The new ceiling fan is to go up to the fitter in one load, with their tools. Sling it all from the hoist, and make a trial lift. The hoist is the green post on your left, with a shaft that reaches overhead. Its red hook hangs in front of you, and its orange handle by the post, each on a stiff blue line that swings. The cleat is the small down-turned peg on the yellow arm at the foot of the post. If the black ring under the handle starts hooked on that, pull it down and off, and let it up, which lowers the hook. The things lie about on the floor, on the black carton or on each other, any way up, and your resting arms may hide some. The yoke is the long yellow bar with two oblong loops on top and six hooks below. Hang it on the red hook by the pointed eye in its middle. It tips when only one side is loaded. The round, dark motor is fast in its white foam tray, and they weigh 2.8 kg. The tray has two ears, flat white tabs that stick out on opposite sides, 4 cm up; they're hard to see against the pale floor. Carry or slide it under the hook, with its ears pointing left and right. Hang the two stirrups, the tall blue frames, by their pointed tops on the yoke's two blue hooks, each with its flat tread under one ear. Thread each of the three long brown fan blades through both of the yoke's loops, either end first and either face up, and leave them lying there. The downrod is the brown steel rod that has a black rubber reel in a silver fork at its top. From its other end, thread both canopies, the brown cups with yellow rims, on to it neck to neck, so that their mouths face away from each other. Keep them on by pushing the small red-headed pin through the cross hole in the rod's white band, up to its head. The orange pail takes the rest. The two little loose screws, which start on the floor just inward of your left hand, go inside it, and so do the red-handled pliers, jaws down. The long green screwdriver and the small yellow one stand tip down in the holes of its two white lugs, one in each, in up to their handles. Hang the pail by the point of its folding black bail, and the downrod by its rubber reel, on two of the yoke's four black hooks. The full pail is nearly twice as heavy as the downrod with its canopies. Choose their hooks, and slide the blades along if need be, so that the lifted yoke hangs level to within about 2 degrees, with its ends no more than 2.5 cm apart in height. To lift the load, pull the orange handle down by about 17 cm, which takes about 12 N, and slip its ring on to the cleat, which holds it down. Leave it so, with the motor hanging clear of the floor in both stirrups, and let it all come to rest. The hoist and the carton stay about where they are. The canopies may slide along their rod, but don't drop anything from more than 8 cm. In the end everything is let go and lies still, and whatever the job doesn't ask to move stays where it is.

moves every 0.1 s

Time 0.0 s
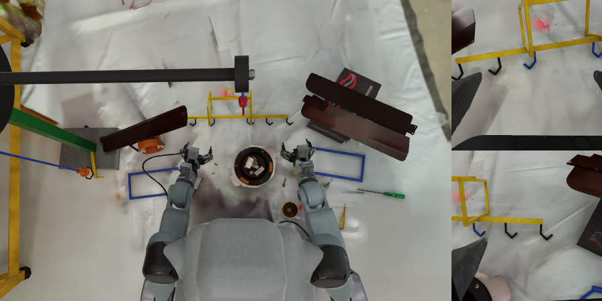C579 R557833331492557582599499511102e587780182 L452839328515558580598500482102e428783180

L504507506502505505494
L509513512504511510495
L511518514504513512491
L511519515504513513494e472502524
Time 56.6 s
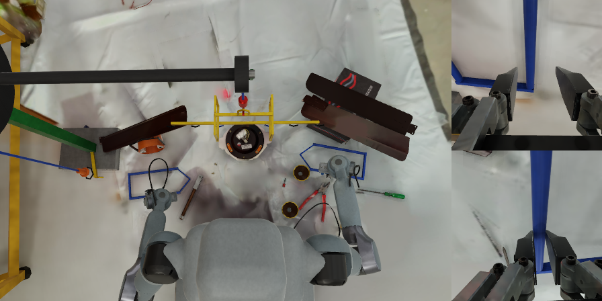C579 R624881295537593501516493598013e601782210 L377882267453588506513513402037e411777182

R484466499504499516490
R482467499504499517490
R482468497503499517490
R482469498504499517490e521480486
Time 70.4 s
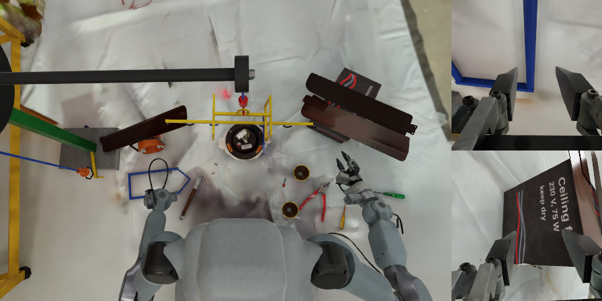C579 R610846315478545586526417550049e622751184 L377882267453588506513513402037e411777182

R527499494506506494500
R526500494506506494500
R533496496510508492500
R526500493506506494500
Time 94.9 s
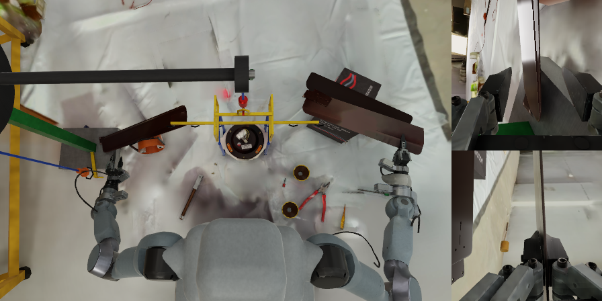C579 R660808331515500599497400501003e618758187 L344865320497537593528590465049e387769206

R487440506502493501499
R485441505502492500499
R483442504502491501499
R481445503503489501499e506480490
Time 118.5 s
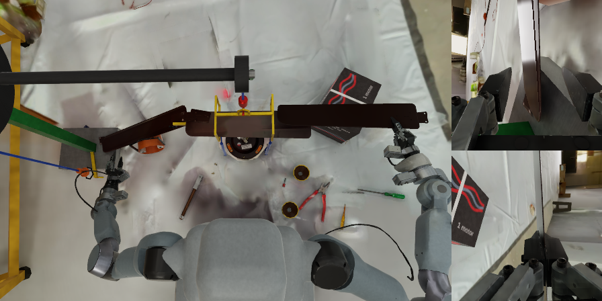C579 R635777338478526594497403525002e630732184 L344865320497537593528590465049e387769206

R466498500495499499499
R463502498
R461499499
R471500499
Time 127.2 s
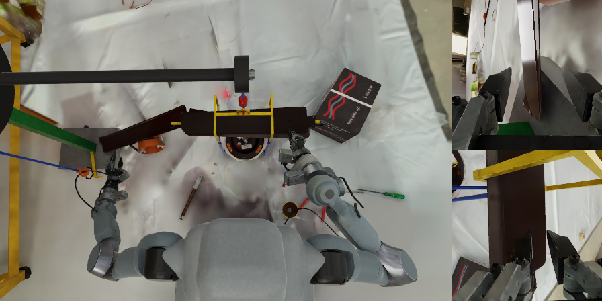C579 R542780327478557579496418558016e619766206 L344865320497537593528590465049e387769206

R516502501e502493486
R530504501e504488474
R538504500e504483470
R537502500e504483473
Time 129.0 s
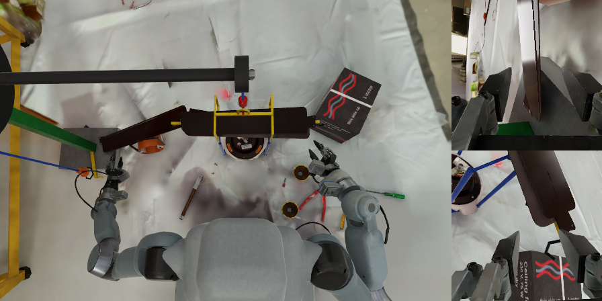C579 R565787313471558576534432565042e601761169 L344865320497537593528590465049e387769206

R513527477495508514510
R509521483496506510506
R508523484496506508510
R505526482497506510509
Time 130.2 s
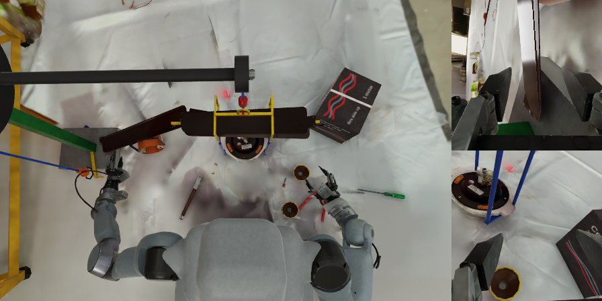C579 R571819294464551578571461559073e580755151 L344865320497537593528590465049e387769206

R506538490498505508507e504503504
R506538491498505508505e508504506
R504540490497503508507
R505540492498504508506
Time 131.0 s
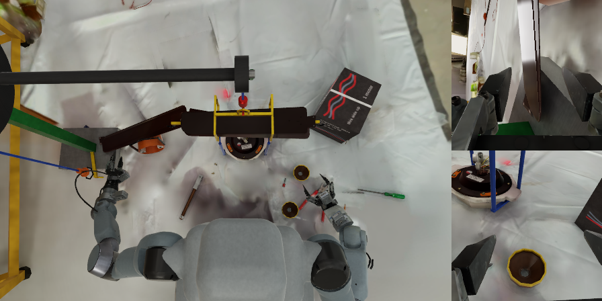C579 R575846289461545581583479551088e583761158 L344865320497537593528590465049e387769206

R504541494498503508500
R503526497499502505500
R504527496498502504506
R504531497499503506506
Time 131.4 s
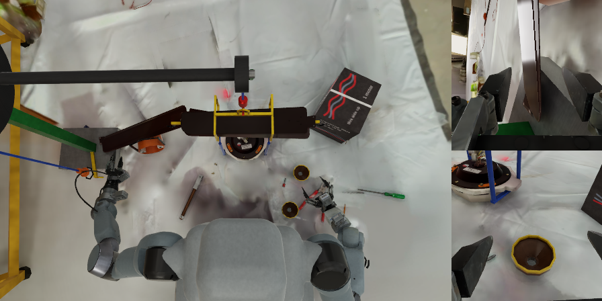C579 R577858287461542582586486549094e583767163 L344865320497537593528590465049e387769206

R505536496498504507500
R503527496498502505500e503511513
R502522497499501503505e504509512
R502520497499502503505
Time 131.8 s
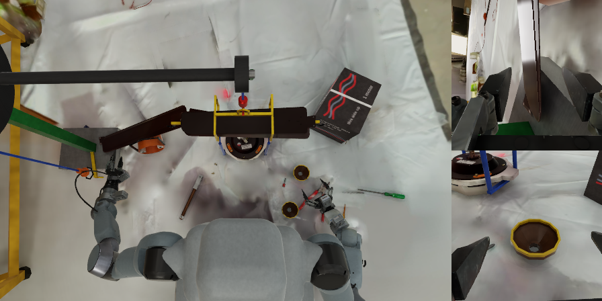C579 R578867286461540583589493546099e584772168 L344865320497537593528590465049e387769206

R501520497499502504500
R501516497499501503500
R501513499499501502500
R501510499
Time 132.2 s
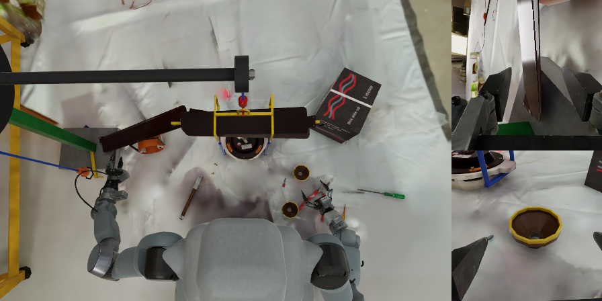C579 R579873285461540583590496544101e583775172 L344865320497537593528590465049e387769206

R500509499500501502500
R500509499
R499509499499500502500
R499508499
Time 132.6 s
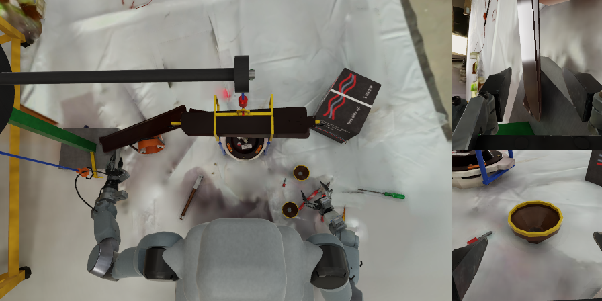C579 R580876285460539583590499543101e583777174 L344865320497537593528590465049e387769206

R500505500
R499503500
hold
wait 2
L499504512
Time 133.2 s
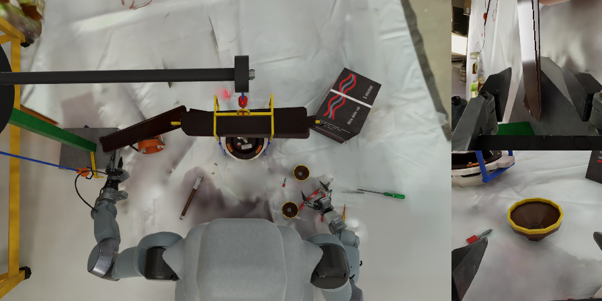C579 R580877285460539583590499544101e583778175 L344866321497537593527590465049e388769207

L498508525
L498509532500500500496
L496509530
L496508523500500500491
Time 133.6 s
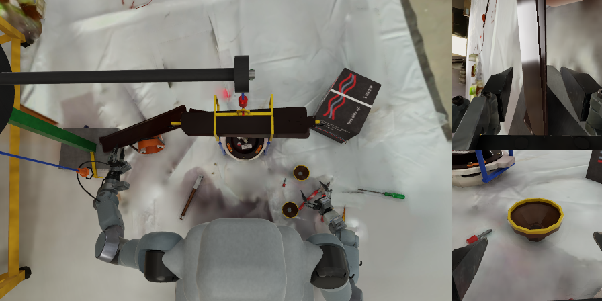C579 R579877285460539583590499544101e583778175 L344869332498537593527590465046e391774218

L496507517500500500493
L496506512500499501490
L497505511500499500493
L499503506500500500488
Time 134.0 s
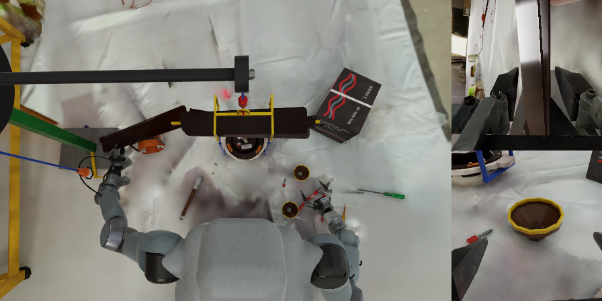C579 R579877285460539583590499544101e583778175 L343871337498537593527590465034e393776227

L498499502500500500491
L499499499499500500487
L499498500500500500491
L498493500500500501488
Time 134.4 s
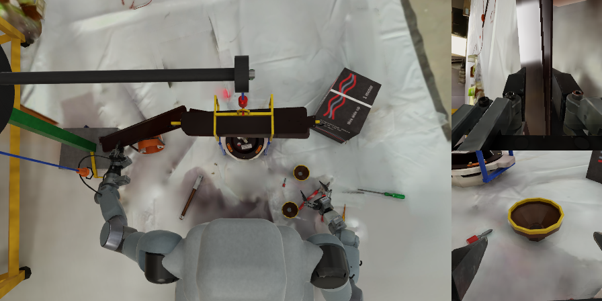C579 R579877285460539583590499544101e583778175 L343871338498537593528590465021e393776227

L498490499500500500492e489490487
L499487500501500500490e487488486
L502490500499501501493
L504492499499501500487
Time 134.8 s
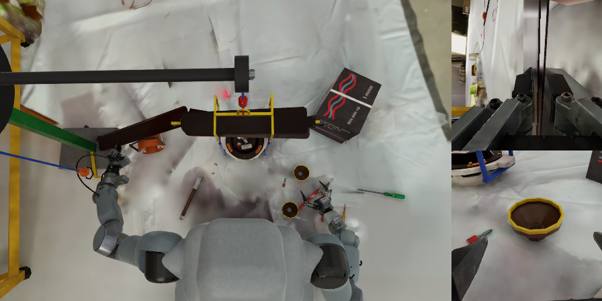C579 R579877285460539583590499544101e583778175 L343867337497537593528590465007e389772222

L502489500500501500490
L501493500
L500495500
L500497501
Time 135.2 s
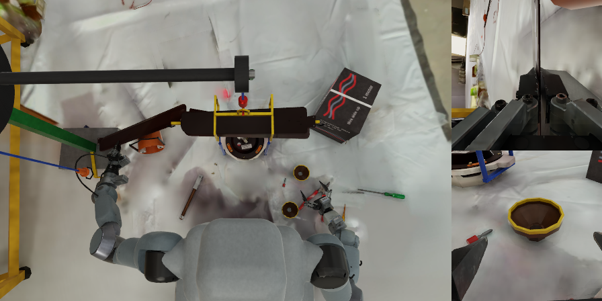C579 R579877285460539583590499544101e583778175 L343865337498538593527589464004e387771219

L499497500
L499497500
L498497500
L498498501
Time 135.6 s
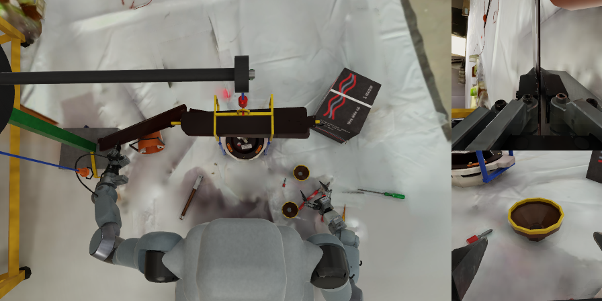C579 R579877285460539583590499544101e583778175 L343864337498538593527589464004e386770218

L498498501
L498498501
L498498501
L499498501
L499498501
L499498501
L499498501
L499498501
L499498501
L498498501
L499485501
L499472501
L503459505501499500496
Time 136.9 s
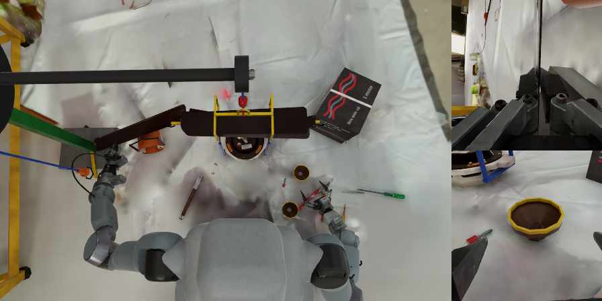C579 R579877285460539583590499544101e583778175 L342858337496539592527589464004e383765214

L508456509501499500496
L516451513500498501496
L517448516500497502496
L522445518500498501497
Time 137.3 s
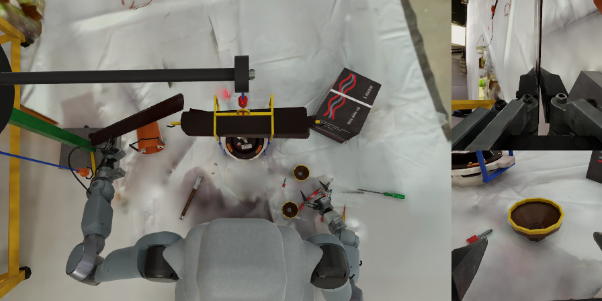C579 R579877285460539583590499544101e583778175 L345840341490540591527589464004e376753205

L521446517500497501496
L520447513
L520449508503501500496
L516454501505502500497
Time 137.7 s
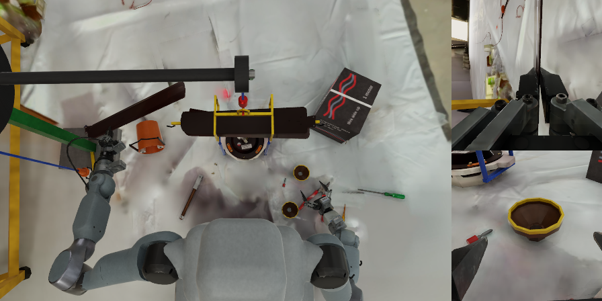C579 R579877285460539583590499544101e583778175 L351820344487538591528590466004e371741200

L515457496507503500497
L514461490508504500497
L513461486509506500496
L511464481511507500497
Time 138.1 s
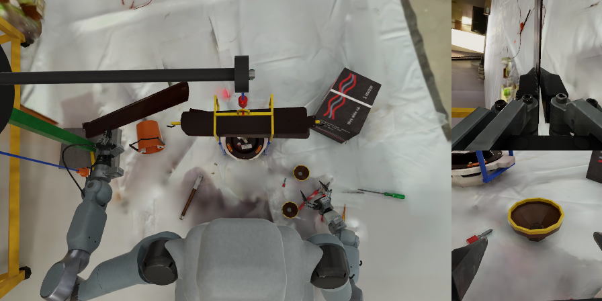C579 R579877285460539583590499544101e583778175 L357804340494527596526593475004e371734192

L509467478512507500496
L508470480511508500497
L507471483511508501496
L505472489510507504497
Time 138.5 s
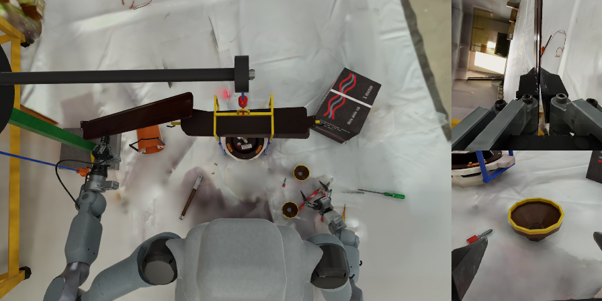C579 R579877285460539583590499544101e583778175 L361793333505513599524596486004e374733184

L505476492509507506497
L505478501508507508497
L503482508506505510496
L504482514506505512496
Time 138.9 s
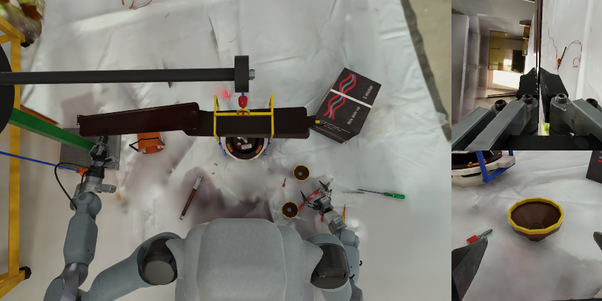C579 R579877285460539583590499544101e583778175 L364784333515503599509599496004e374733184

L506482516506506512496
L502489510504503507497
L499495504
hold
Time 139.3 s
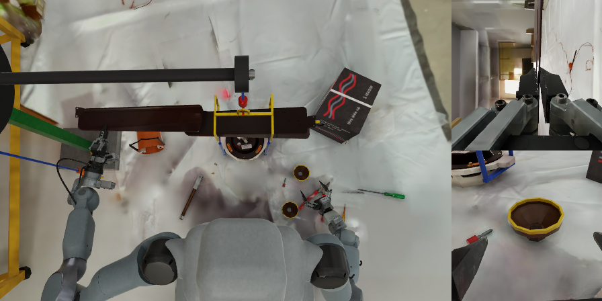C579 R579877285460539583590499544101e583778175 L366781336519500598501600499004e373733187

L499498501
L499497501
L499497500
L499497500
L499497501
L499497501
L499497501
L499497500
L499497500
L499498501
L499498500
L500498500
L506499501493500499496
L512501501485500498497
L517497501483501498496
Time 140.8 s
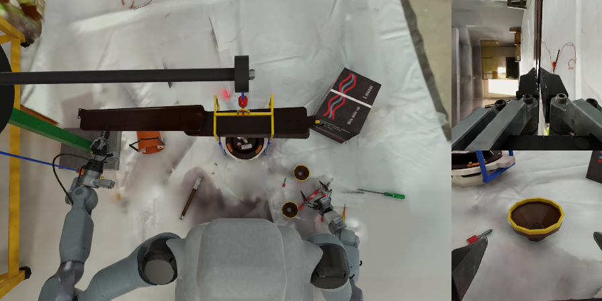C579 R579877285460539583590499544101e583778175 L367783336518512598502599488004e373730185

L519496501484502499496
L523495501489501499496
L527495502493501499496
L535497501497501499496
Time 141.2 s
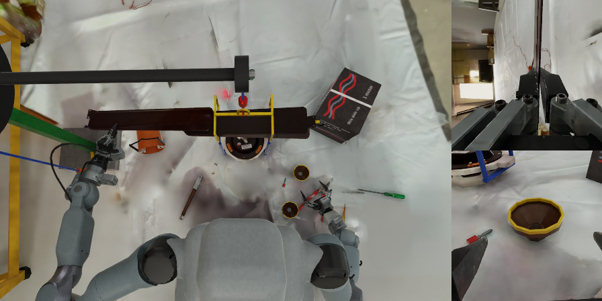C579 R579877285460539583590499544101e583778175 L375783336520530593503595469004e373725183

L537497501
L541499500
L541498501
L533497501
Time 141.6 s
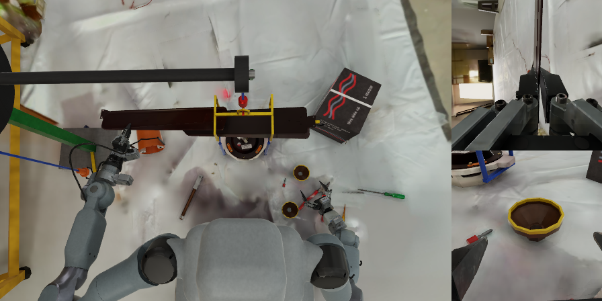C579 R579877285460539583590499544101e583778175 L389783336519530593503595469004e374726182

L533498501
L534498501
L537497501
L538497502
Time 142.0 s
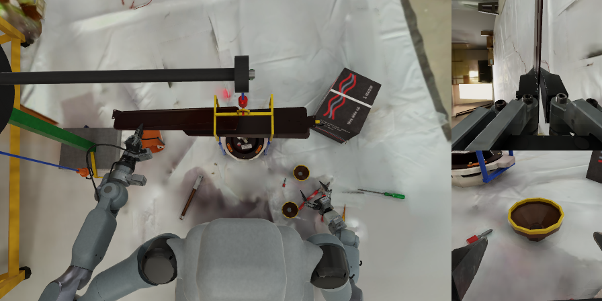C579 R579877285460539583590499544101e583778175 L403783336519530594503595469004e373727183

L539498502
L537497502
L537496501
L539496501e490497520
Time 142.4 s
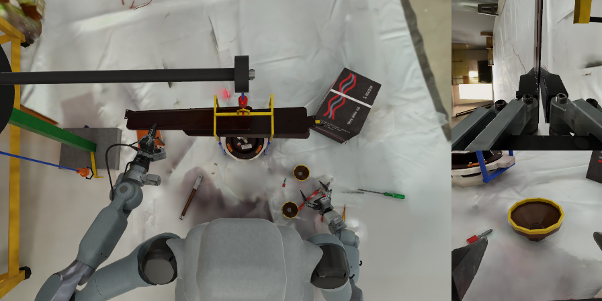C579 R579877285460539583590499544101e583778175 L414783336518530594503595469004e371728187

L538497501e489496523
L538497501
L538498501
L538497501
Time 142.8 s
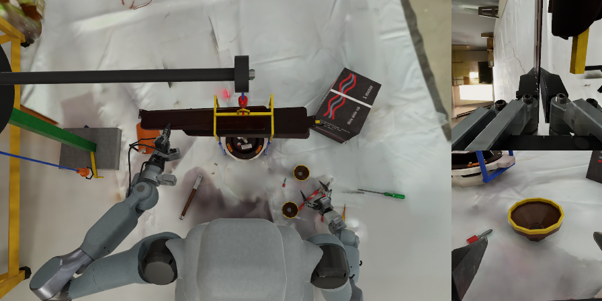C579 R579877285460539583590499544101e583778175 L430782336519530594503595469004e367727199

L537497501
L536497501499501500496e499519521
L532496501e505528509
L527495502496501499496
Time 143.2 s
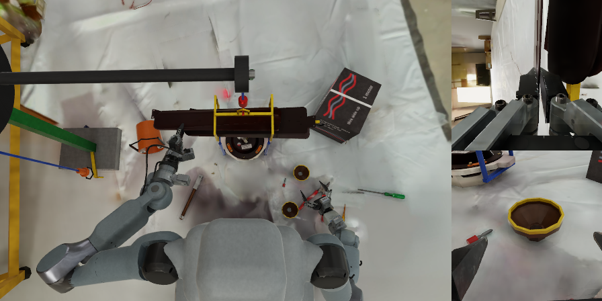C579 R579877285460539583590499544101e583778175 L442783336519534592502594465004e367733207

L521497503493500499497
L518492504496501499496e506522505
L515494503494501499497e507522505
L512496502492500499497
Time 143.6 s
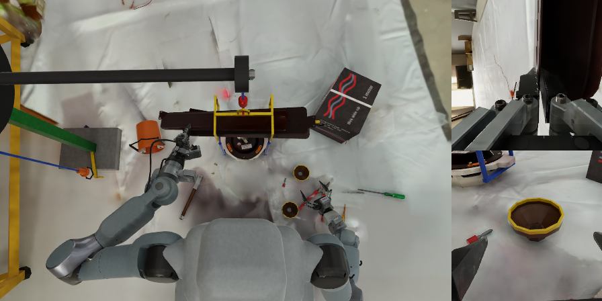C579 R579877285460539583590499544101e583778175 L449784336519544588502589455004e369741210

L510492504494500499497
L508494503497501499497
L506495503496500500497e508519505
L507499501493500500497e510525508
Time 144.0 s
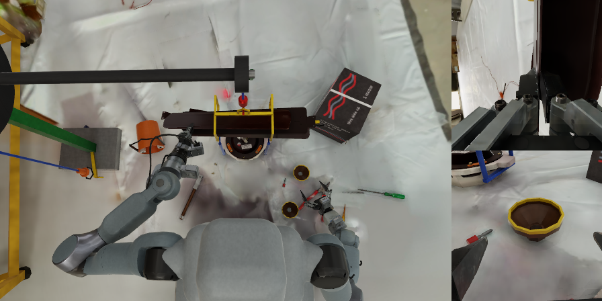C579 R579877285460539583590499544101e583778175 L451783336519551584502585448004e370745214

L509495503493500499496
L506495504495500499497
L504496503e506512506
L501498502e505510500
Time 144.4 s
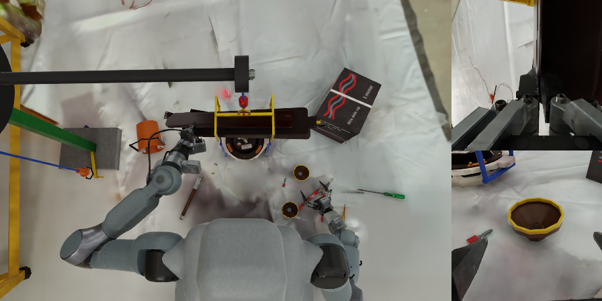C579 R579877285460539583590499544101e583778175 L454782337520557580503581441004e373751218

hold
hold
hold
L499499501500500500514
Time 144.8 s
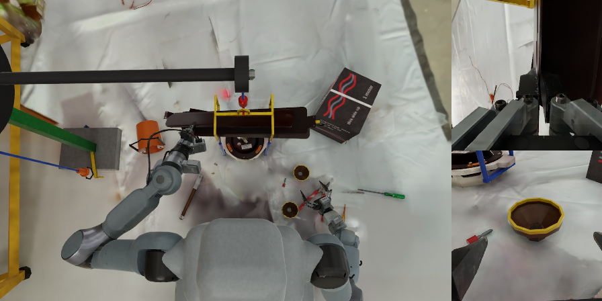C579 R579877285460539583590499544101e583778175 L454782337520557580503581441004e373752218

L500500500500500500513
L500500500500500500510
hold
hold
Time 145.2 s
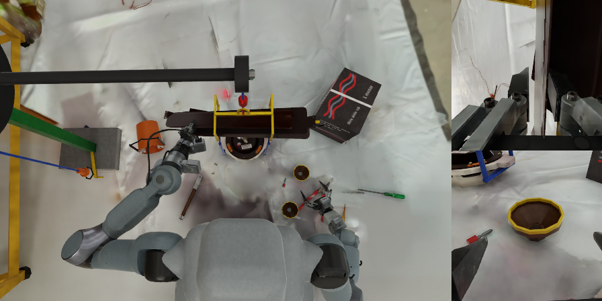C579 R579877285460539583590499544101e583778175 L453782337520557580503581442016e373752218

hold
hold
hold
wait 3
L500496493500503499500
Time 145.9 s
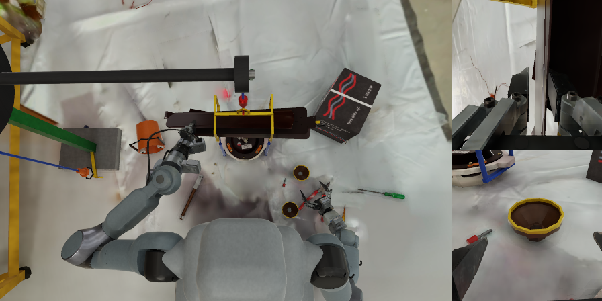C579 R579877285460539583590499544101e583778175 L454782337521557580503581441016e373751217

L501491487500505497500
L498489485501505496500e500491469
L498489486501505496500e505498466
L498500486500504497500
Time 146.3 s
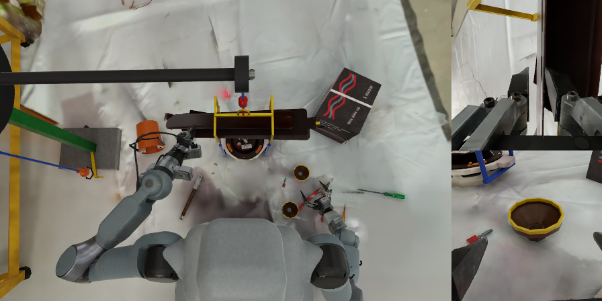C579 R579877285460539583590499544101e583778175 L454778331531555578502581442016e373748206

L498509487500504497500
L499515485499503497500
L497514485499502498500
L492509485500502499500e512498468
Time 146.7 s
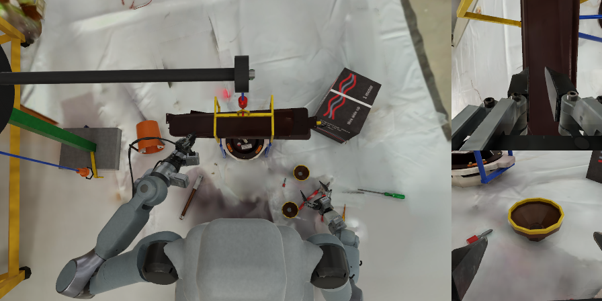C579 R579877285460539583590499544101e583778175 L454782326537553576502581442016e375747195

L487505486500501499500e513497468
L487503491
L489502494499500499500
L490501495
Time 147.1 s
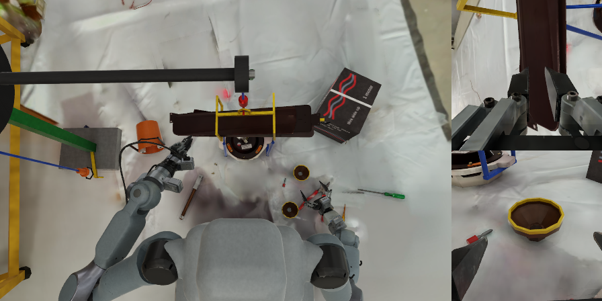C579 R579877285460539583590499544101e583778175 L450783322539553576503581442016e379746186

L489501495500500500500
L491500495
L492501496499500499500
L493501496
